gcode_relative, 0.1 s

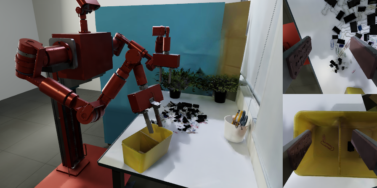R 484 -246 138, 34 -11 -93, -34 -94 -1, 58. L 415 220 210, 0 -1 -100, 98 -21 0, 54. Camera 667 -928 544, -32 88 -34, 94 34 0

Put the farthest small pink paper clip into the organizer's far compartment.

T1 G91 G1 X-1.6 Y-2.1 Z7.9 A-0.1 B-0.6 C-0.4 S60.3
T2 G91 G1 X0.0 Y0.0 Z0.0 A0.0 B0.0 C0.0 S53.2
